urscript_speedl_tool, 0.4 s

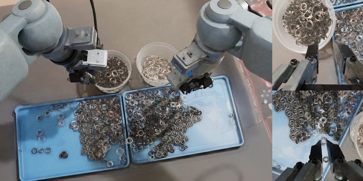R 130 954 399, -11 99 -6, -58 -2 81, 10. L -109 929 422, 26 96 6, -2 7 -100, 23. Camera 1023, 0 92 39, 100 0 0

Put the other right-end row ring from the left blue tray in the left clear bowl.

speedl(in_tool([0.168, 0.213, -0.028, -0.21, 0.24, 0.63]), a=5) # right
rq_move(238) # right
speedl(in_tool([-0.152, 0.213, -0.017, -0.09, -0.24, 0.03]), a=5) # left
rq_move(197) # left
